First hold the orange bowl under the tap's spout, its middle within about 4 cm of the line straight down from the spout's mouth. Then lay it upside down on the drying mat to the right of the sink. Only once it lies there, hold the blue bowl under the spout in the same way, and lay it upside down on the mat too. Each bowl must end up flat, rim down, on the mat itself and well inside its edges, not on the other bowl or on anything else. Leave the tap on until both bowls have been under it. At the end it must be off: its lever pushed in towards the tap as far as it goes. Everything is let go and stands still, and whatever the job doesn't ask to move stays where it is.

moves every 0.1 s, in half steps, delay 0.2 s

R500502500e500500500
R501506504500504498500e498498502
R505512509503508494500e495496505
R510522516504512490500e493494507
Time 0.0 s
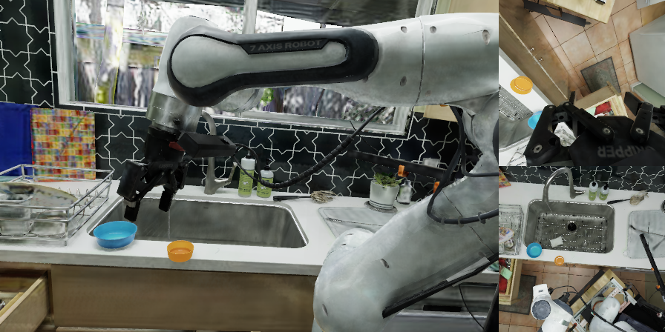C515 R458565377480598493462486409088e586504344

R512530524508518487500e490492511
R518538529511524483500e488490514
R519544533513528482500e485488520
R523548536513532480500e482488524
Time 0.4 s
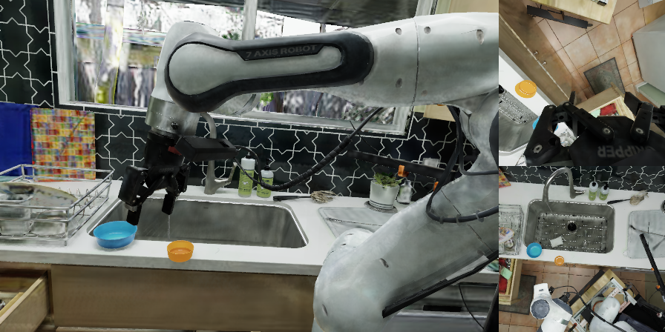C515 R459568379484599496456489411088e585503344

R524552540516534478500e480486525
R525554546520538479500e477484529
R528556551523540479500e473484530
R528558553525542480500e473484532
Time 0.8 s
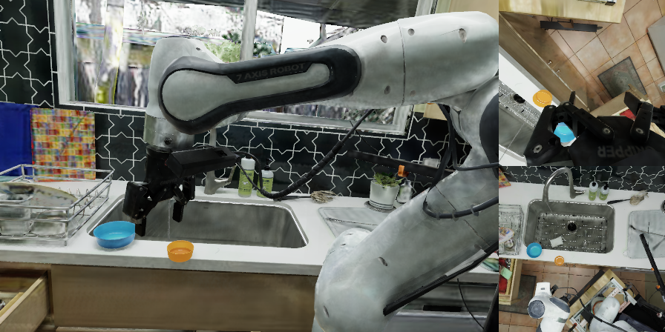C515 R463575385494600505443500418088e582502346

R530558555529542480500e468484534
R527556559533544483500e466482533
R527554561537544485500e463484533
R525552563540542488500e461484532
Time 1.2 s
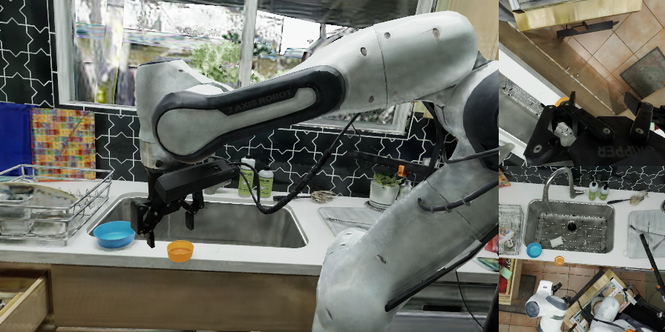C515 R467584393507598518428517432088e578499350

R523550562544542491500e459484532
R520546564545540495500e457486532
R516544563547536499500e455486531
R512540563550534502500e455488529
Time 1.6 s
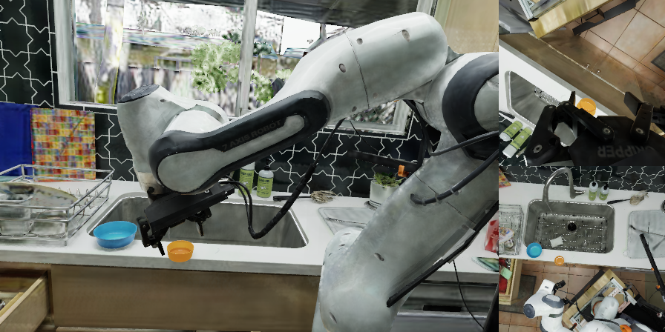C515 R472591402519592535418534454088e572497354

R509536560552530506500e453488529
R503532557551526510500e453490527
R498530554550522514500e452492525
R494526552550518518500e452492523
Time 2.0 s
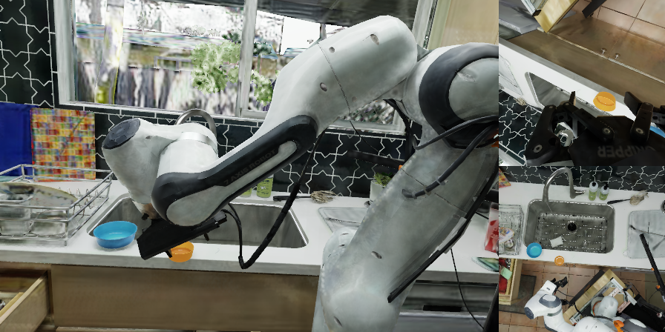C515 R474597411526581553412542478088e566495357

R488524549550514520500e452494521
R485522544547510524500e453496519
R480520537543508525500e453496517
R477520533540504527500e455498515
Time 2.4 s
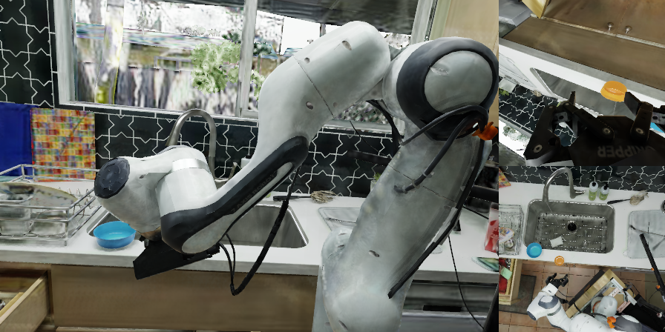C515 R473601419525567570408538497088e559494360

R473518528538500528500e455498513
R472516524534498528500e458500512
R473516520530496527500e462500510
R473514516526494526500e464500509
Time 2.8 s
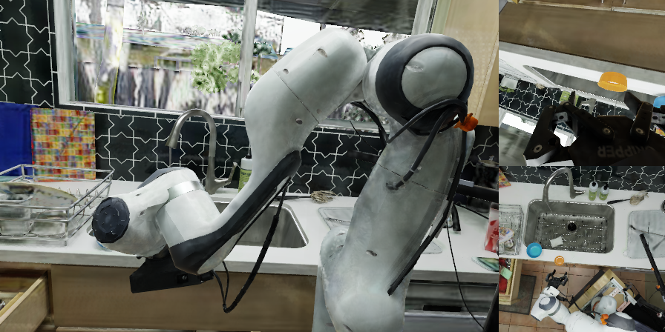C515 R470604424519555582404526505088e553494362

R474514514524492526500e469502507
R474512510520492525500e471502506
R477512506517492523500e475502506
R479510505513492520500e477502505
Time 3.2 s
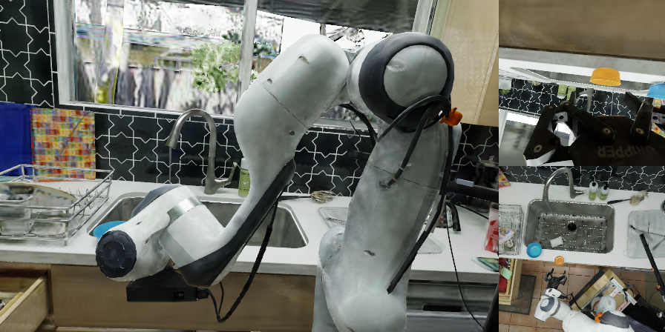C515 R466606426510545589401513505088e548494363

R481508503512494516500e481502505
R486506502508494513500e485502504
R490504502507496509500e490500502
R495500503505496505500e496500501
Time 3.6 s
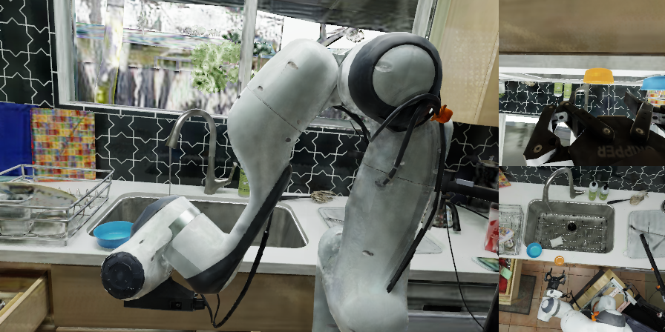C515 R463608426503540592400503502088e544494363

R497498504
hold
hold
hold
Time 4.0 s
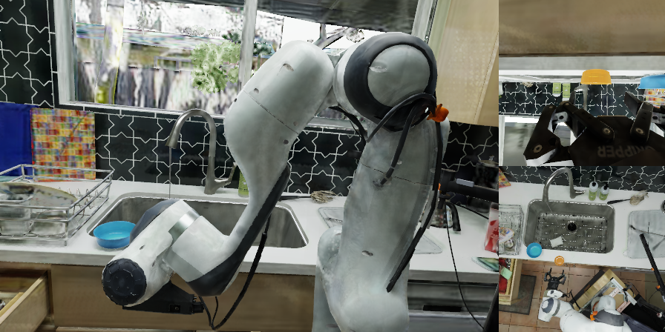C515 R462608426501538592400501501088e543494363

hold
hold
hold
hold
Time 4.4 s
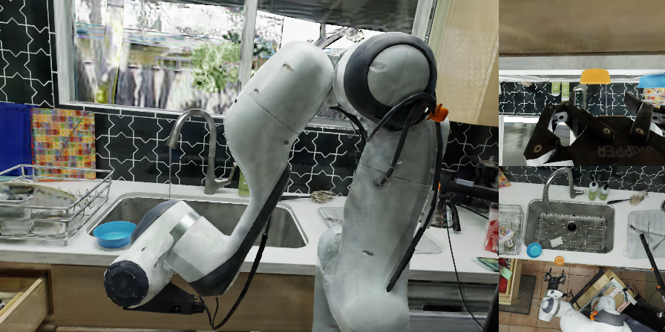C515 R462608427500538593400500500088e543494363

R501508520
R498520540
R500530555
R499540559
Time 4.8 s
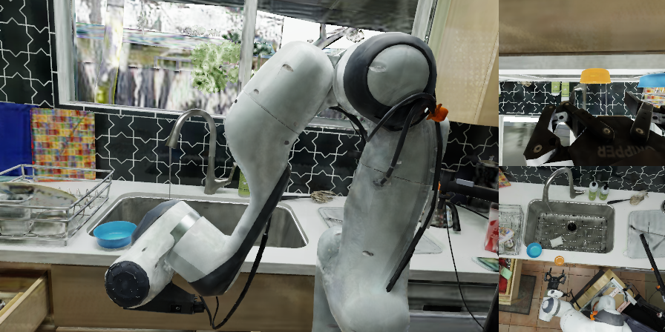C515 R462608428500537593400500500088e543494364

R497540548
R492538541494502501500
R489532535494500501500
R485528532494500501500
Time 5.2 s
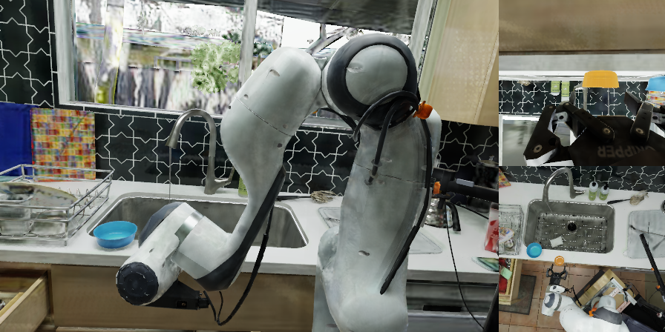C515 R464611435501535594400501500088e540495365

R485524528494500501500
R486522524494500501500
R484522522494500501500
R486522522494500501500
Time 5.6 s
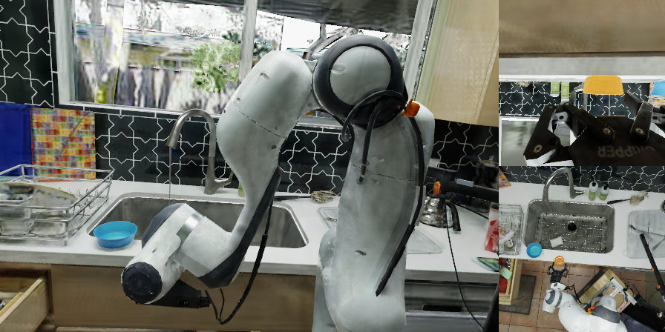C515 R464613439500535594400500500088e537495367

R486522524494502501500
R487520520494502501500
R487518516494500501500
R486516512494500501500
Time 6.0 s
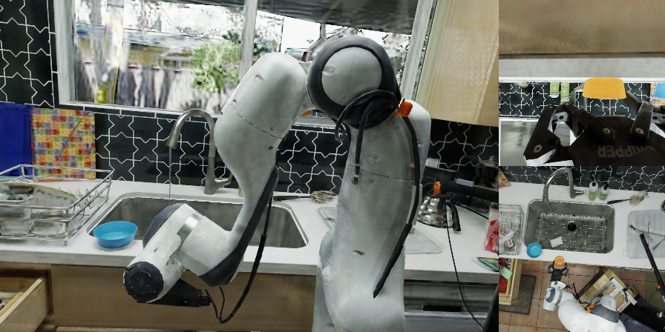C515 R464614441501535594400500500088e535496367

R487514508494500501500
R487512506494500501500
R487512506494500501500
R491510507
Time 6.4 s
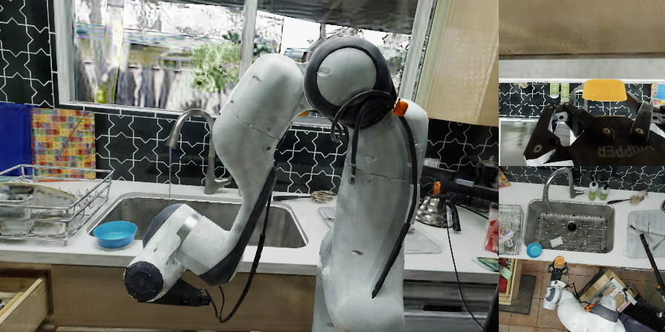C515 R463615442501535594400500500088e534496368

R493508505
R496504501
hold
R499500496
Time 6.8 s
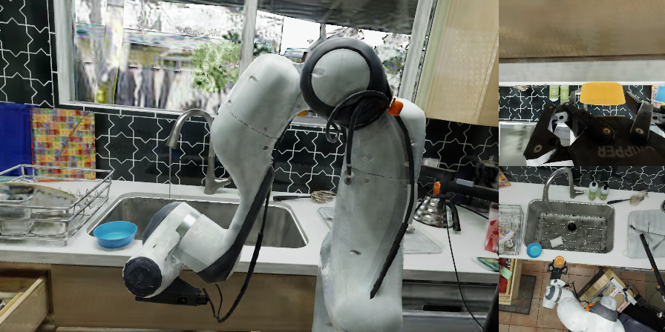C515 R462616444501537593400499501088e533496368

R499498496
hold
hold
R502498500
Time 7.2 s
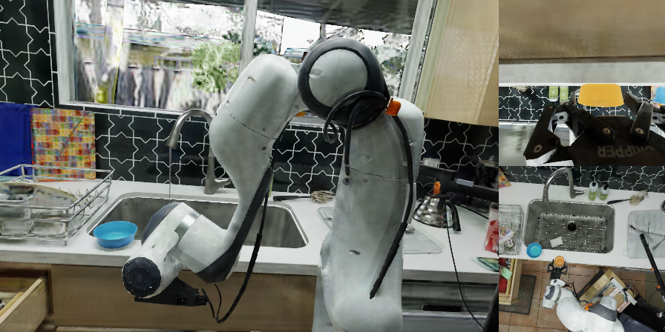C515 R462617443500538593400500500088e533496368

R504498501
R504498501
R502498500
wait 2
R502498500500500498460
R502498500500500498460
R502498500500500500460
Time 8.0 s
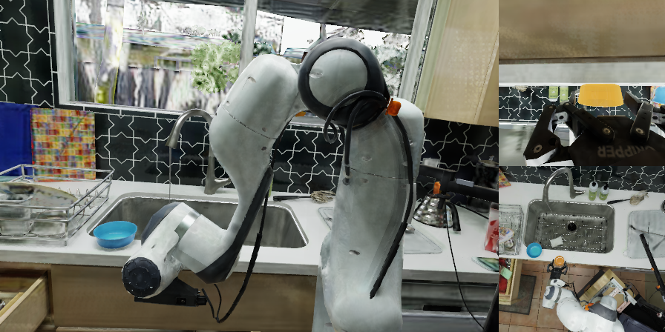C515 R462617443500538593400500500085e533496368

R502498500500500500460
R502498500500500500460
R502498500500500500460
hold
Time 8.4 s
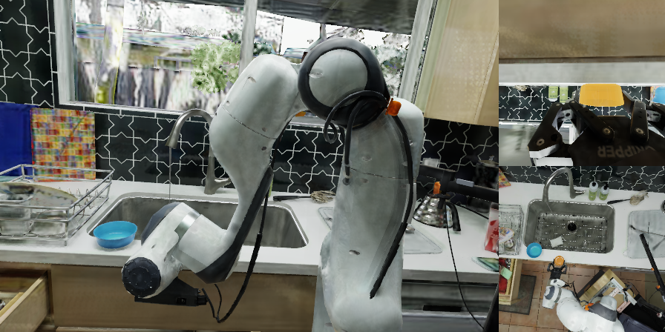C515 R462617443500538593400500500074e533496368

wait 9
R499466504
R499434508
R487416543
R478412574
R469424607
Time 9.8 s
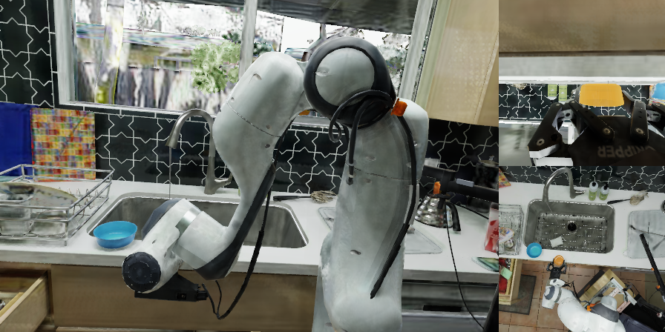C515 R461612444500537593400501499074e536496368

R454438626
R443458643
R434474650
R426494661
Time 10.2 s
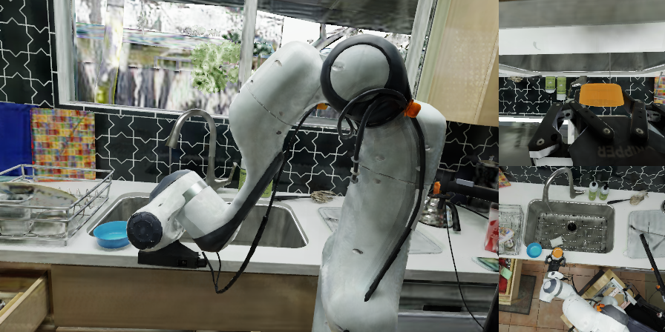C515 R458599458501537593400500501074e542495369

R419512668
R414524673500500498490
R409530678
R407532680
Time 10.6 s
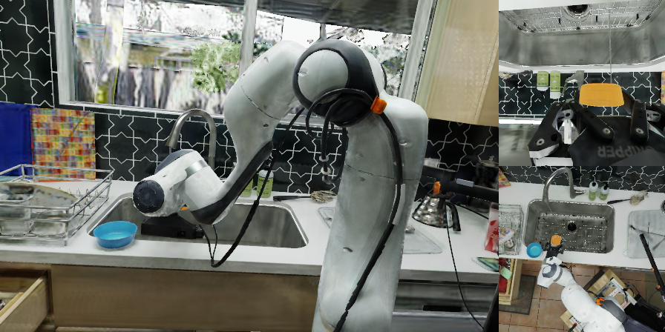C515 R452593483501538593400499501074e533497376

R405530681500500498490
R405530681
R405530681
R409534666
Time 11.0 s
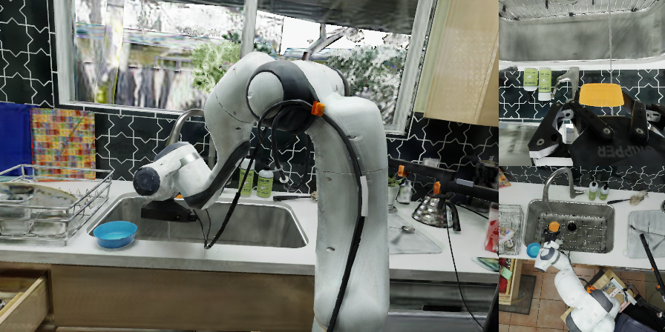C515 R444593504502537593400499502074e521503384

R411534652
R423536617
R434534587
R445534552
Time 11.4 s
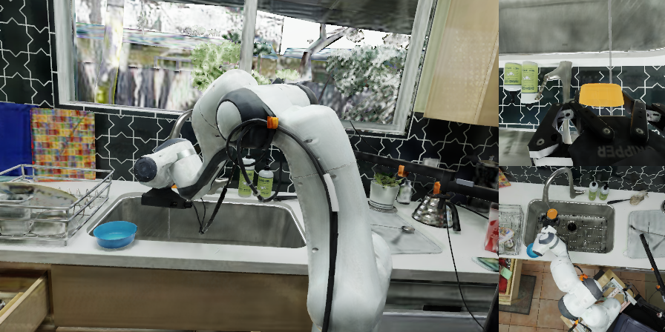C515 R437593526503537593400500503074e510513395

R455532527
R464530513
R471530506
R473530502
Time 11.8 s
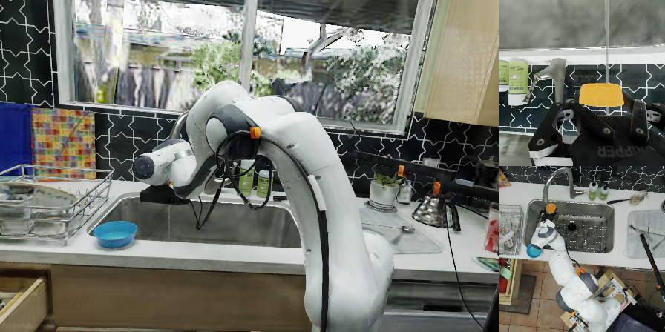C515 R433593534503536593400501503074e505520400

R479526503
R486520502
R492510501
R496502499
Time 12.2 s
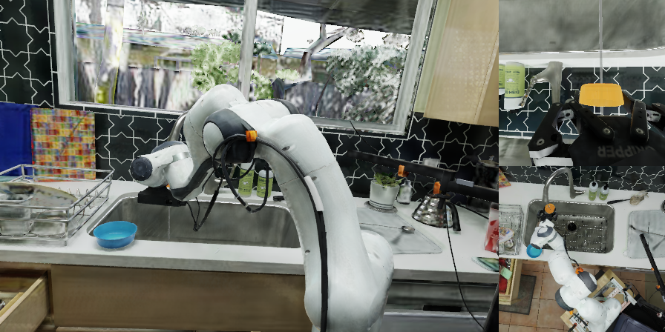C515 R430596535502538593400500502074e504522401

R500496498
R502494498
R503496496
R505498497
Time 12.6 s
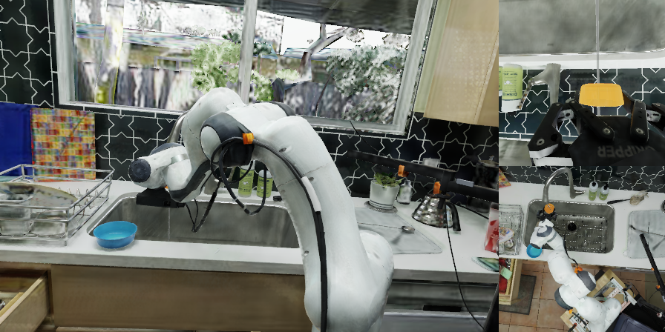C515 R429598535502538593400500502074e503523402

R505498497
R505498497
R505498497
R505498497
R505498497
R505498497
R561500499494502473490
R619502502490502448490
R671502507487502427490
R702498505485504417490
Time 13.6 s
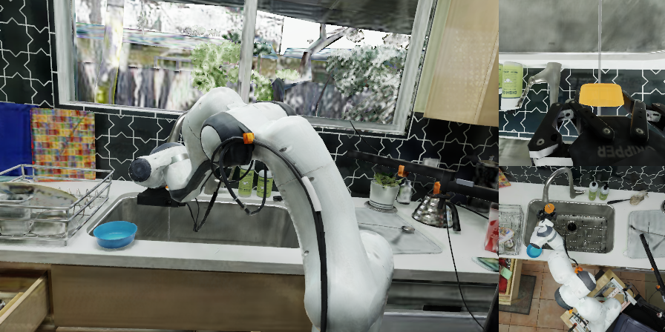C515 R431598536503538592400506501074e504522402

R710498501483504414490
R707498494479504414490
R704500491475502415490
R702500491471502414490
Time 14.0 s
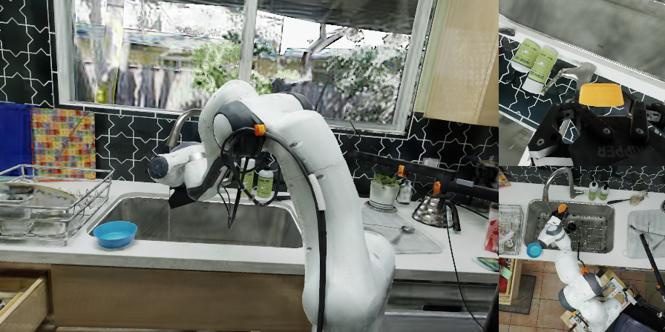C515 R462598539522540589413550499074e511516401

R700498493467502416490
R699496495464502417490
R697494496460500421490
R697494496457500422490
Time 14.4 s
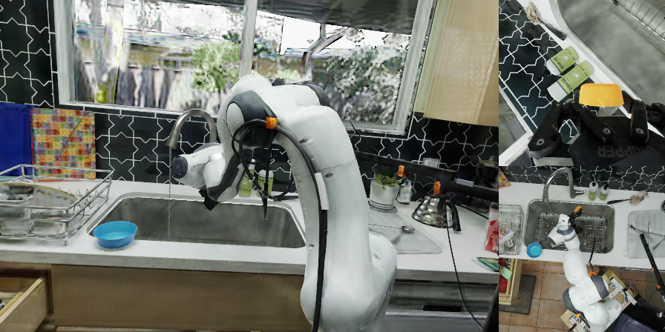C515 R487599540537541583438578490074e516512400

R697494498453500426490
R695494498451502427490
R692494500446502431490
R690492501444502432490
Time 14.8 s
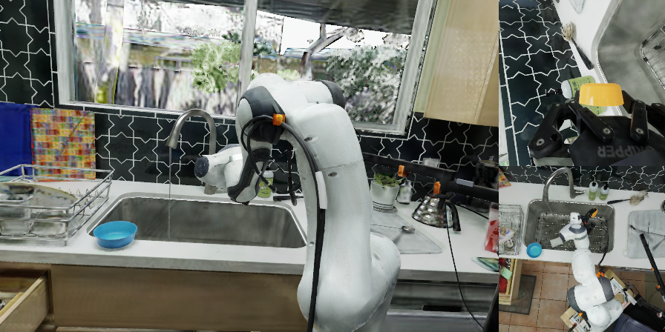C515 R516600541553541574472591470074e522510401

R690492503441500436490
R689492505439500438490
R689494507434500441490
R689498509432502443490
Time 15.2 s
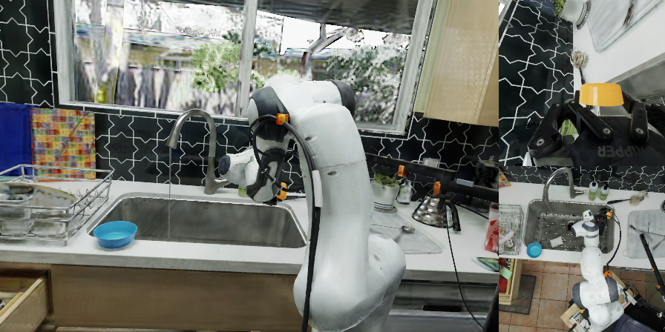C515 R549599541568542561505579440074e528510405

R686498515431502447490
R684498525429500450490
R681498530429500452490
R683498533428500454490
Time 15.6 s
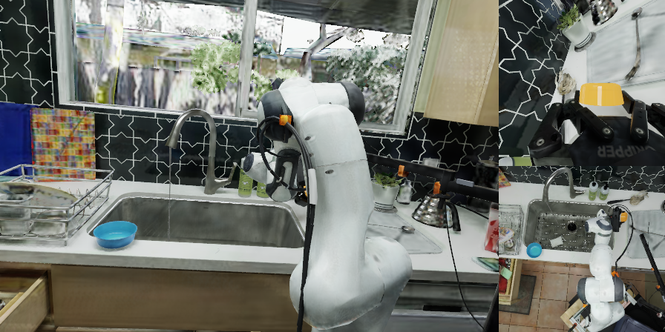C515 R578600540578543545523548415074e533511410

R672508537439502460490
R662518541449502466490
R640534548466502474490
R625546554479502480490
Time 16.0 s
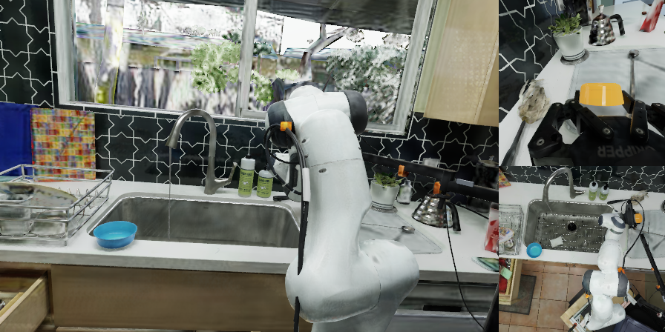C515 R605601541585542531529511405074e538516418

R601556556492500487490
R584560558499500492490
R553552549503498494490
R526542541505498495490
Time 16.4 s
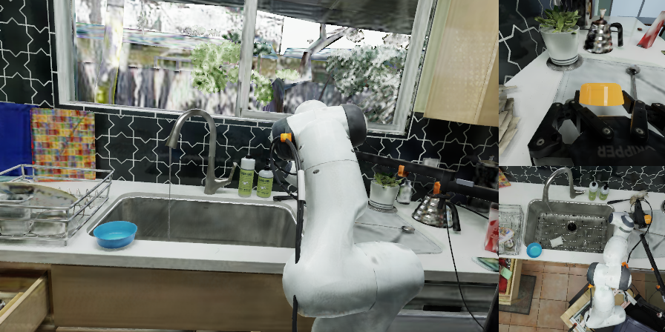C515 R620607543588540526528499404074e542523425

R501530533505498497490
R486520526507498497490
R480518521507500497490
R477522515507500497490
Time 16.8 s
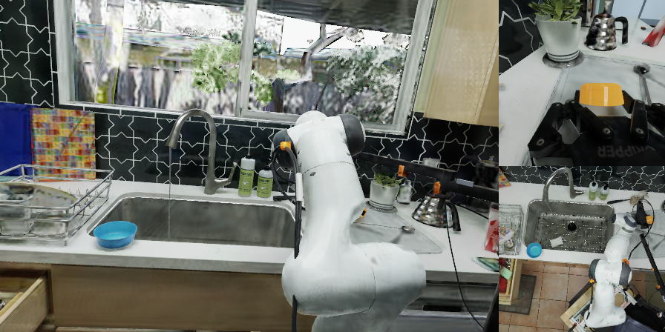C515 R625614546588539526529497404074e543529430

R482522513507500497490
R486522512507502497490
R490522511507502497490
R492522511508502499490
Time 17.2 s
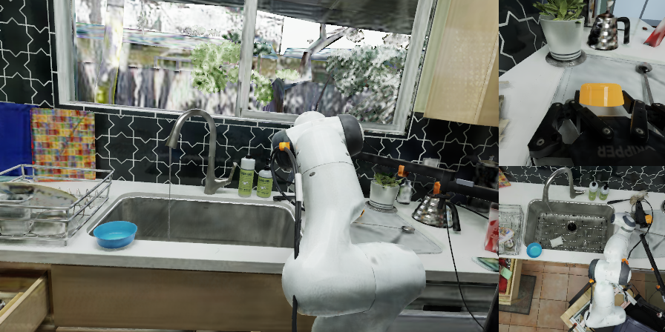C515 R623614547588539527530497405074e543529430

R492522511508502499490
R492522511508502499490
R493522509507502497490
R493522509505502497490
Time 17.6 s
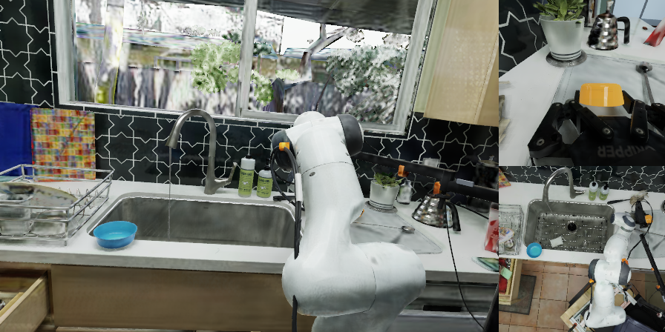C515 R623614547588539527530498405074e542530430

R493522509
R493520509
R495520509
R495520507
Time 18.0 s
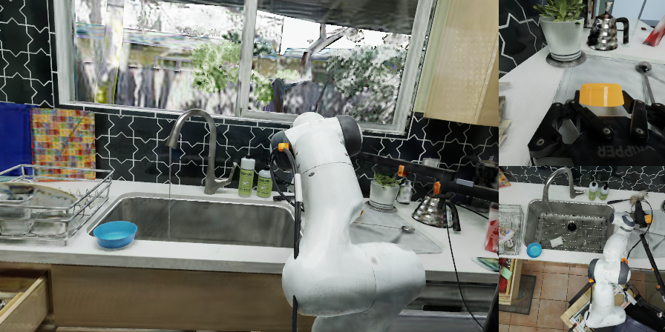C515 R623614547589538526529498404074e542530431

R495520507
R495520505
R495520505
R495520505
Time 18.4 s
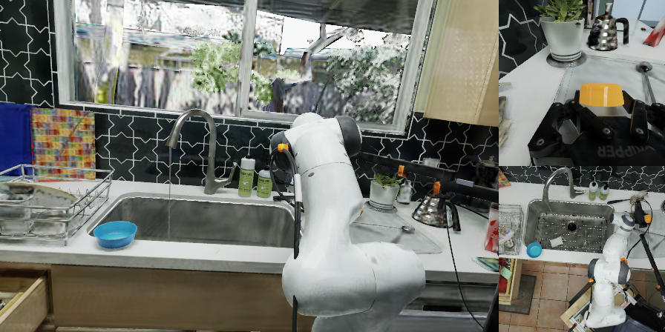C515 R623614548589537526529499404074e542531431

R497520504
R497520504
R497520504
R497520504
R497520504
R497520504502498502514
R497520504502498502514
R497520504502498502514
